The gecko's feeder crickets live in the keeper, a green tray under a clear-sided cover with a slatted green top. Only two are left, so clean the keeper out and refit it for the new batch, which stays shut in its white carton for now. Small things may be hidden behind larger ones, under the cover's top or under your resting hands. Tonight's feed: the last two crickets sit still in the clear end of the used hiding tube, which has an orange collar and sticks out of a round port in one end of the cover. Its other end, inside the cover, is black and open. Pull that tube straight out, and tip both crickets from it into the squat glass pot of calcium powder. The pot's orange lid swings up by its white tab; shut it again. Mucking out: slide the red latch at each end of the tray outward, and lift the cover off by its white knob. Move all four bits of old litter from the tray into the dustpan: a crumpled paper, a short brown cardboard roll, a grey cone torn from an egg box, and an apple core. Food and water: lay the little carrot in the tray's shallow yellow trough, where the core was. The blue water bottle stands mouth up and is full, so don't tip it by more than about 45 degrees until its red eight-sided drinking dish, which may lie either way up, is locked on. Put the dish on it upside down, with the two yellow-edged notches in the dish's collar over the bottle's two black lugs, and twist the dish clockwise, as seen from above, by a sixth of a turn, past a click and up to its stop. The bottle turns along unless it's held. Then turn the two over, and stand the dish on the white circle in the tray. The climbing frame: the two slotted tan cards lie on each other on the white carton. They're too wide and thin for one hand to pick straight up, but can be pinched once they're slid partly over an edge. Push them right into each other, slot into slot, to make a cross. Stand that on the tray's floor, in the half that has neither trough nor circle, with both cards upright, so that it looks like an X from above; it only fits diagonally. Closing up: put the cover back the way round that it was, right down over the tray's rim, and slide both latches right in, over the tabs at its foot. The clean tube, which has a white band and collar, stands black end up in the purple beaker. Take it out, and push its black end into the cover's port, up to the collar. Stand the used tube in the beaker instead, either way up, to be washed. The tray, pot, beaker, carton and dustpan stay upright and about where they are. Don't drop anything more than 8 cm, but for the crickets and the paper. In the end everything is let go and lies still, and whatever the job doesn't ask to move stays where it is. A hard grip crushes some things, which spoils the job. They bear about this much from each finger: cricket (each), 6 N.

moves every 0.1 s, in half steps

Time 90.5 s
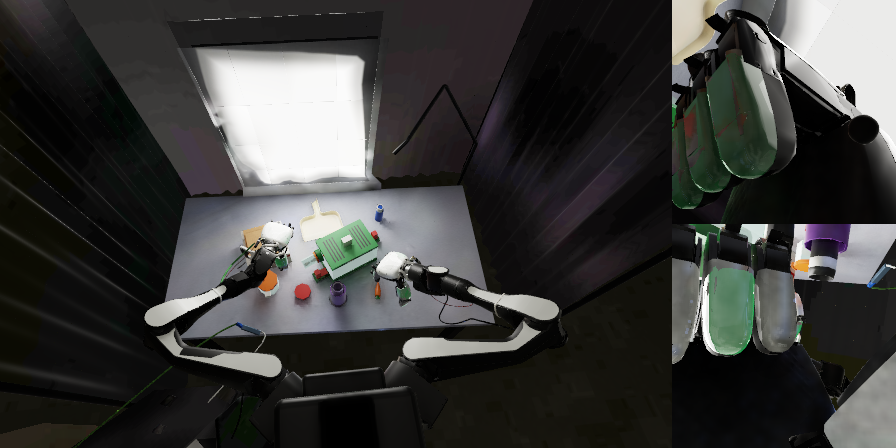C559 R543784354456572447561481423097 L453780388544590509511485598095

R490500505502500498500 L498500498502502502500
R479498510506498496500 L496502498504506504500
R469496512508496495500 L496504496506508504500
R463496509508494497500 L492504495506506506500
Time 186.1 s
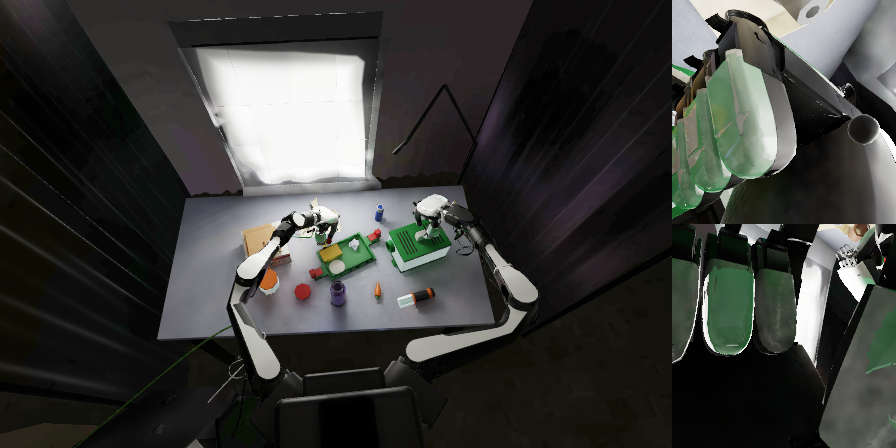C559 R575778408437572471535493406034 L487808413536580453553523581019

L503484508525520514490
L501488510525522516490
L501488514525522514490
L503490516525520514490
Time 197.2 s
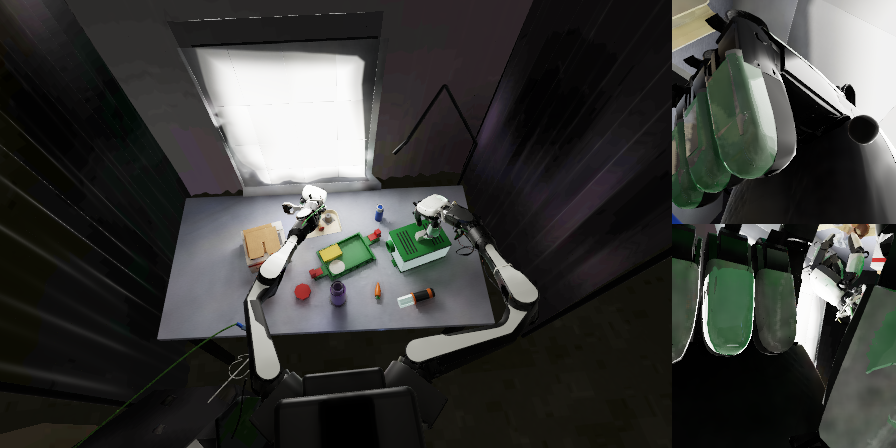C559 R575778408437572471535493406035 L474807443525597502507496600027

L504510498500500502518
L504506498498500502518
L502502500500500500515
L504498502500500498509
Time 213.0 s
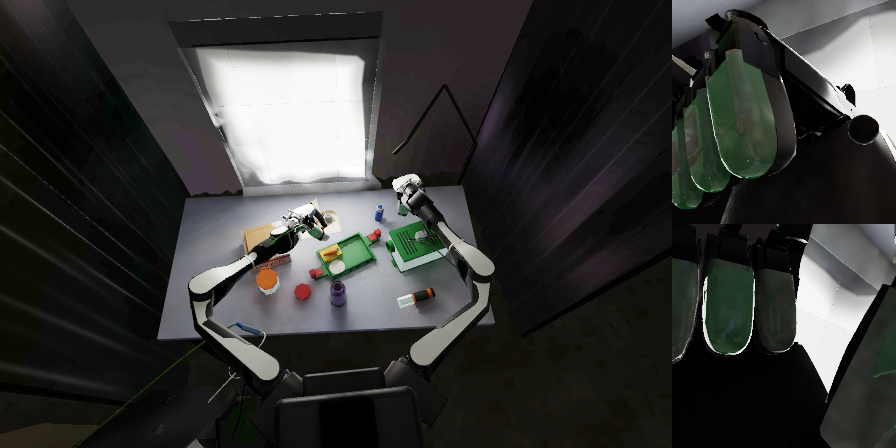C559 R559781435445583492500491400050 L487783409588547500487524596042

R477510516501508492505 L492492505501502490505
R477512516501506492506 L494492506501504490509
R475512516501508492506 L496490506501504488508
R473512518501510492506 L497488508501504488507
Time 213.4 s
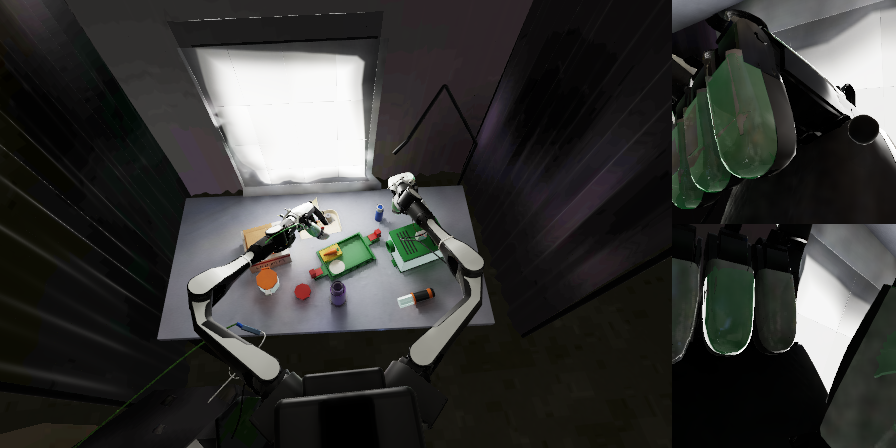C559 R555783439449586497492492401051 L487781410592538497493524597045

R470514520501510492505 L495490508501506488506
R468514520501510492505 L495490508501506486505
R473512516501510492505 L496492506501504488505
R471512514501510492505 L500494504501504490509
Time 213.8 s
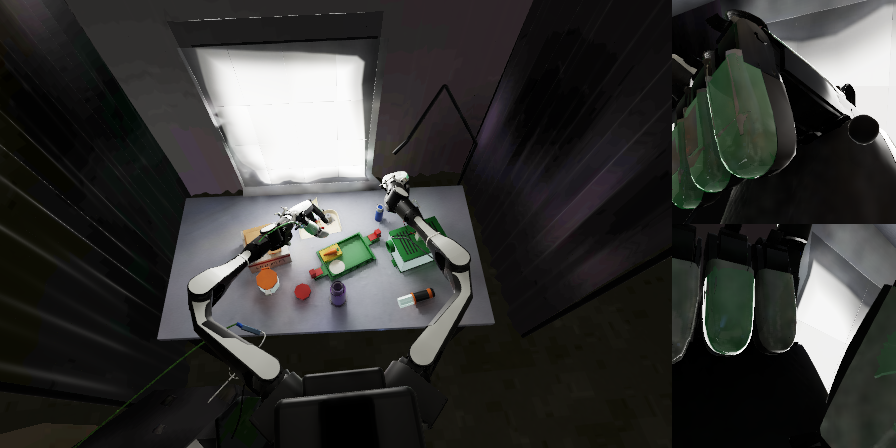C559 R551785442453588502484493402052 L487779411595531494498524597047

R469514512501510492500 L502492504501506488508
R467516511501512490500 L504492504501506486507
R465516511501512490500 L502494504501506486506
R463516513501512492500 L506494502501508486505
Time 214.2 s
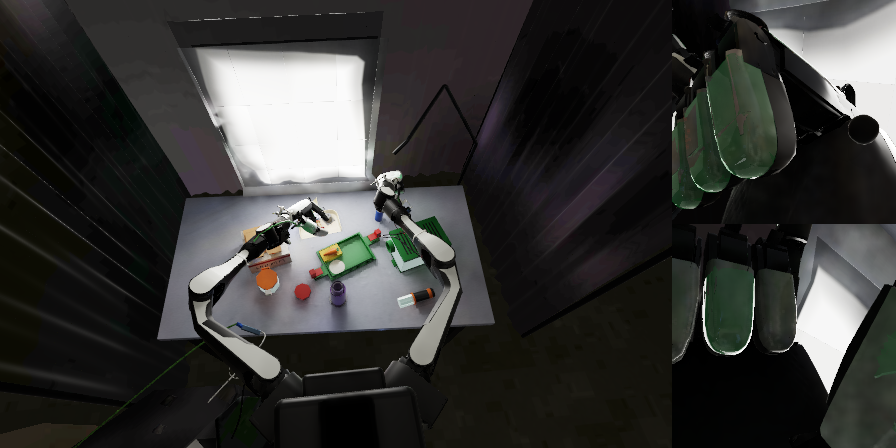C559 R547787445458591507475496403052 L487777412597521491504523597050

R471512508500506494500 L506496502501506490505
R472512504500508494500 L506498502503506490506
R470514500503512492500 L506498502503506488506
R470516500503514490500 L506496502503506484505
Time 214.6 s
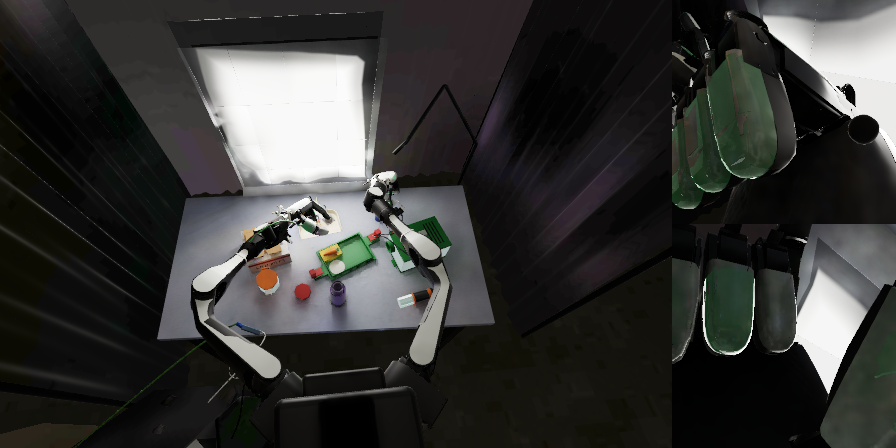C559 R543789446463592511467498406052 L488775412598514487510521597052

R462518499501512490500 L506498500503508484505
R462518499501510492500 L506498500503508486500
R472512500500506496500 L510500501506512480500
R484506499 L514498499508516471500
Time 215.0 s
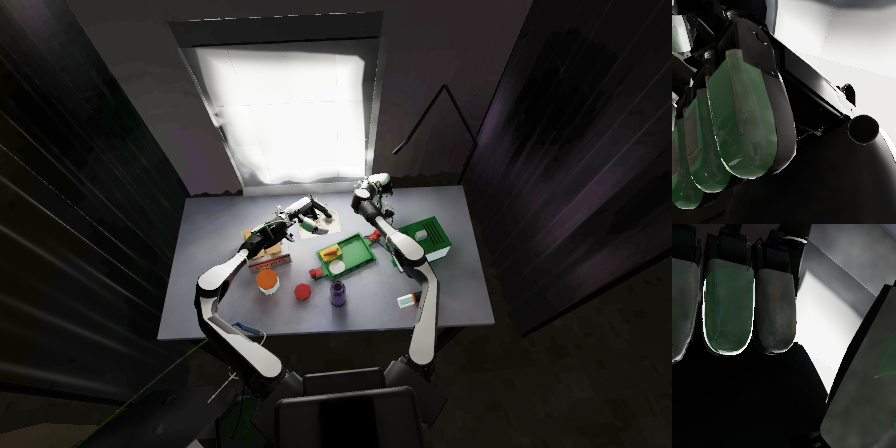C559 R538791446467593514462500407052 L488774412598504483516517597052

R494502498 L514512495510516469500
L513524491510514475500
L515530487508512479500
L513526487505508486500
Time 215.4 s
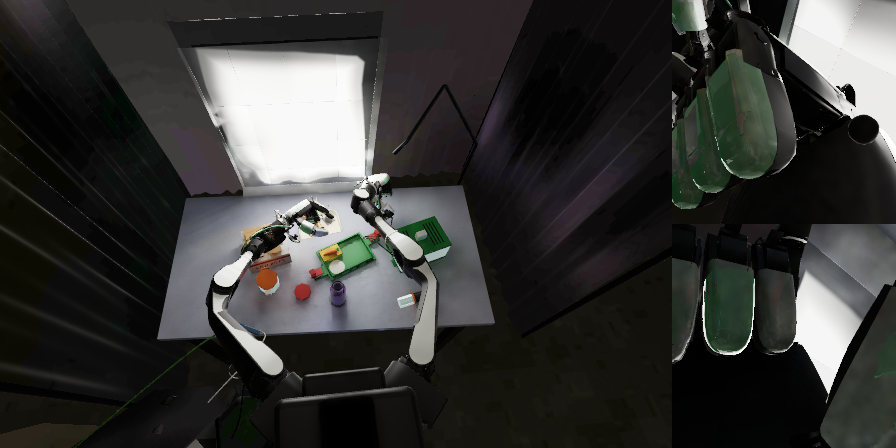C559 R537791446467593514462500408052 L489776411595486474527505596052

L511524489503506492500
L507518489500504494500
L503514492502504496500
L503514492
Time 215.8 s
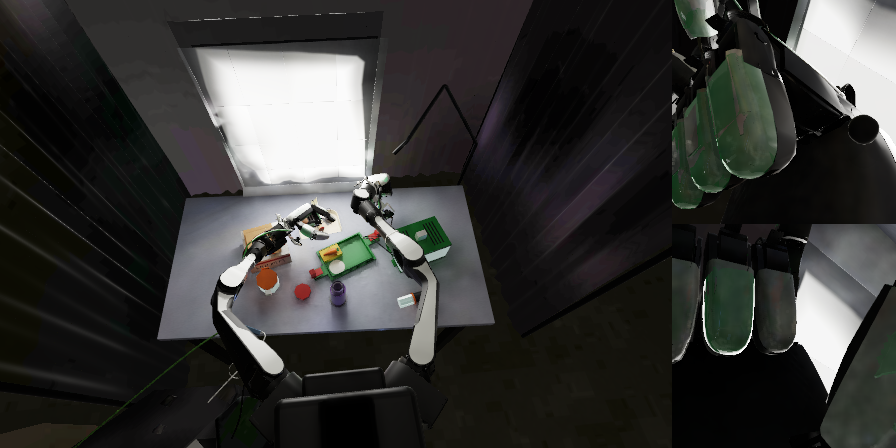C559 R537791446467593514462500408052 L490778410594484471530502595052

L502512494502502496500
L502512494
L502512494500502496500
L502512494500502496500
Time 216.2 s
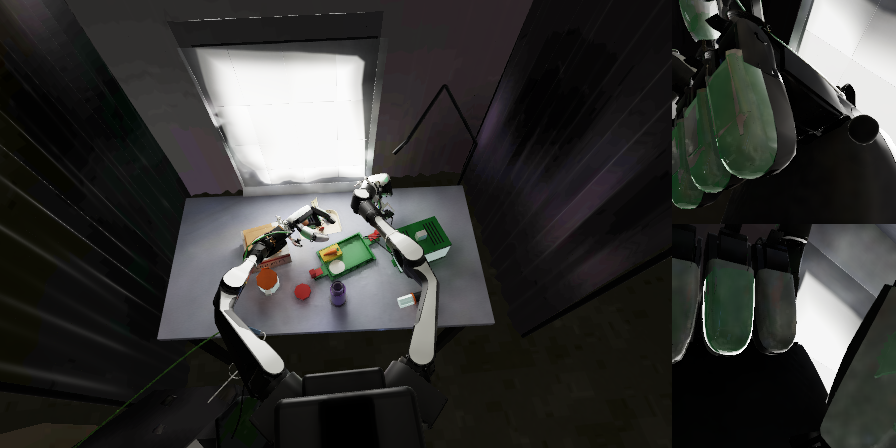C559 R537791446467593514462500408052 L490780409594482470531501595052

L502512494502502496500
L503512492502502496500
L503512492
L503512492500504496500
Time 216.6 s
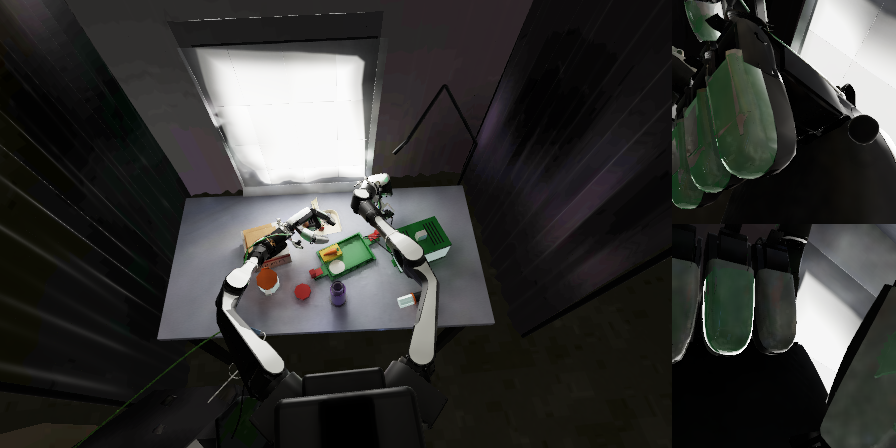C559 R537791446467593514462500408052 L490781408593480468532499595052

L500512494
L502510496
L504508496
L504504498
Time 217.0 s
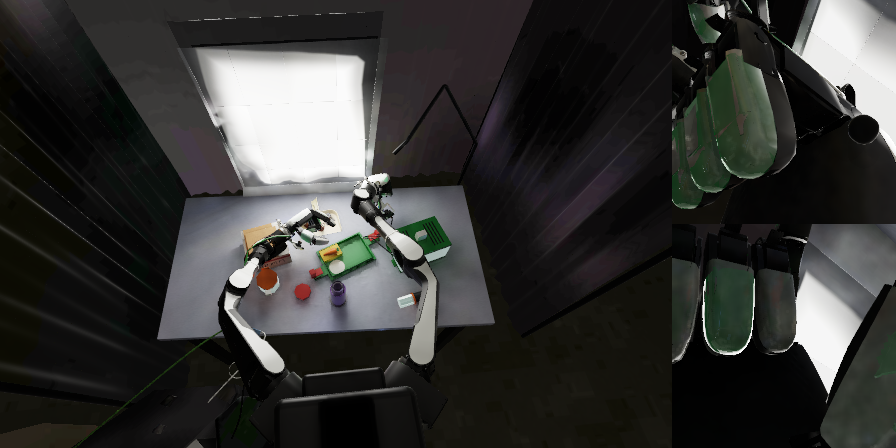C559 R537791446467593514462500408052 L490783407592479468533498594052

hold
hold
hold
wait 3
R502510500
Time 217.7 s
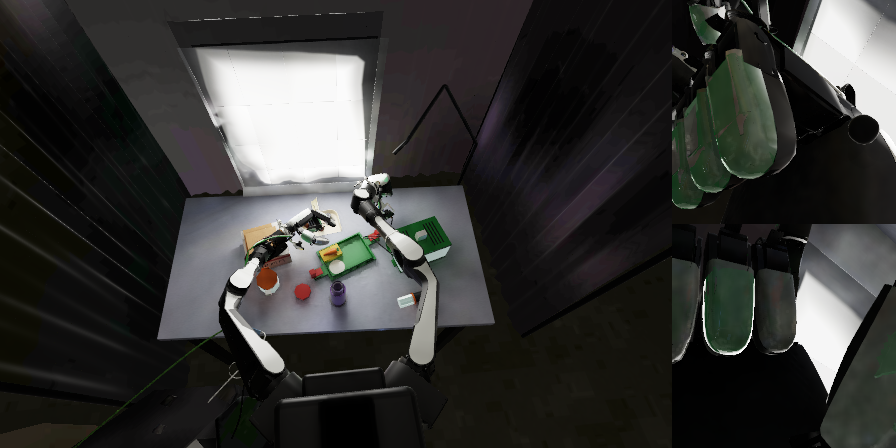C559 R537791446467593514462500408052 L490783407592479467533498594052

R504520498
R506524498
R506522498
R502518498
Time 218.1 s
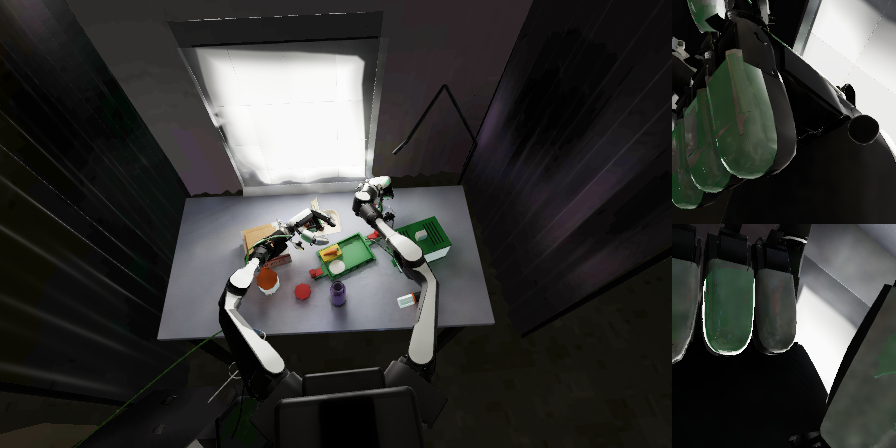C559 R539795445467594514461500408052 L490783407592479467533498594052

R500518498
R500516498
R500510500
R500510500
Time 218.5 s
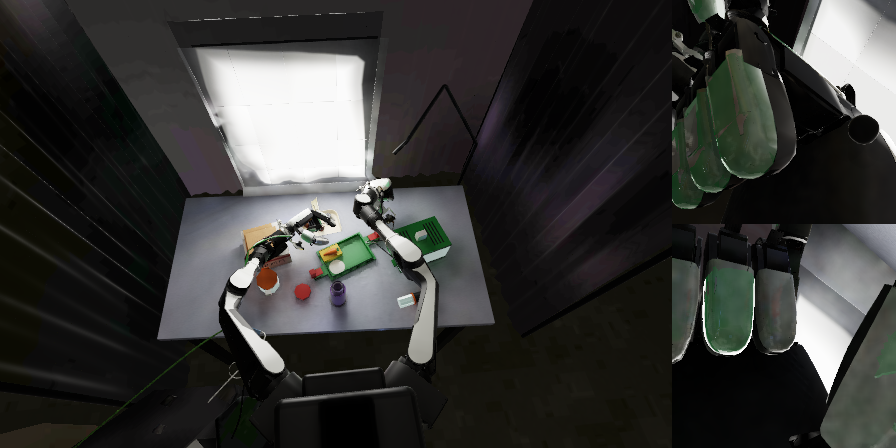C559 R539798445468594514461500408052 L490783407592479467533498594052

R500510500
R500512500
R500512500
R500510500
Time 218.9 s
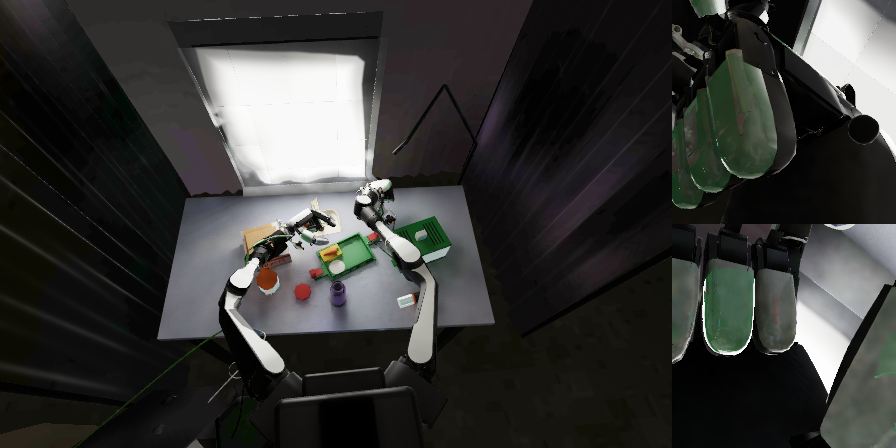C559 R540799445468594514461500408052 L490783407592479467533498594052

R500510498
R500510498
R500510500
R500510500
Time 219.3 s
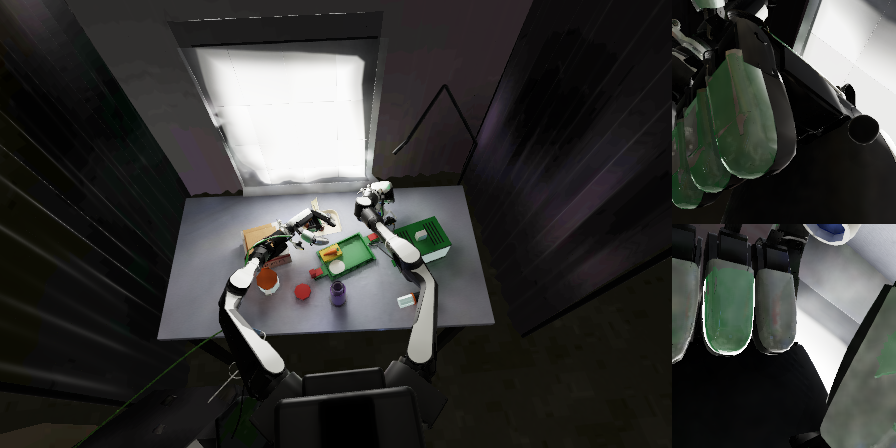C559 R540801445468594514461500408052 L490783407592479467533498594052

R500510500
R500512498
R502512498
R500508500
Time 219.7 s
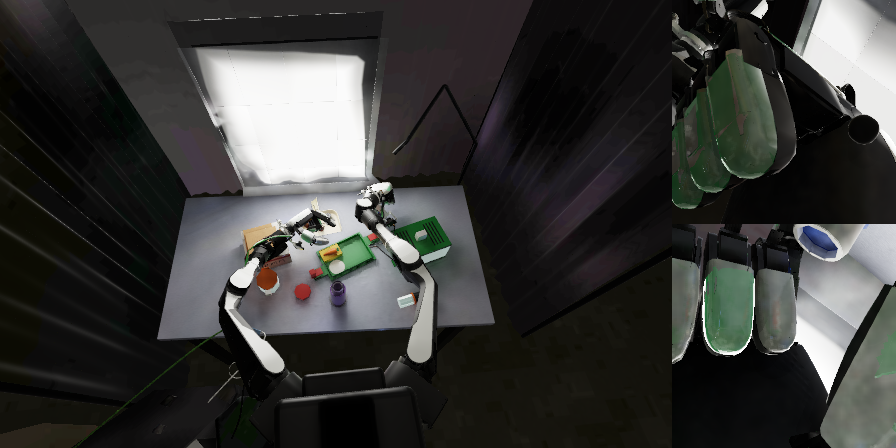C559 R541803444468594514461500408052 L490783407592479467533498594052

R498504500500498500460
R496500502500498500460
R498500502500498500460
R498500502500498500474
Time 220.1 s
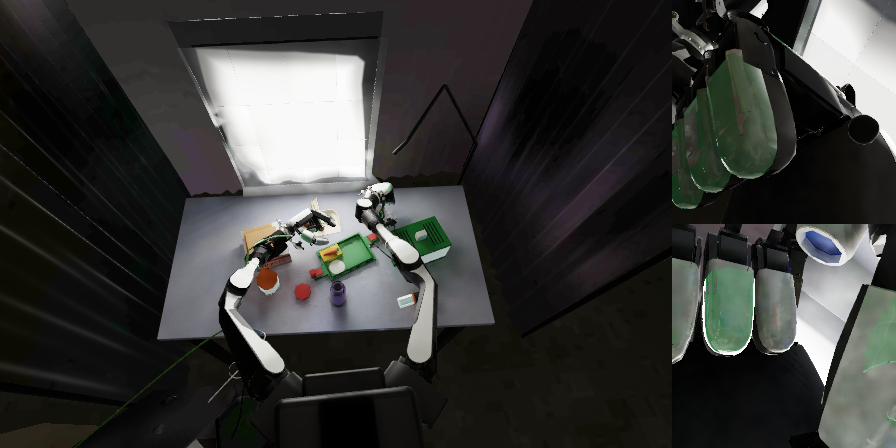C559 R541803444468594514461500408029 L490783407592479467533498594053

R496500500500498502474
R496500500500500502474
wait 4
R494490500500496502490
R488480499502492502490
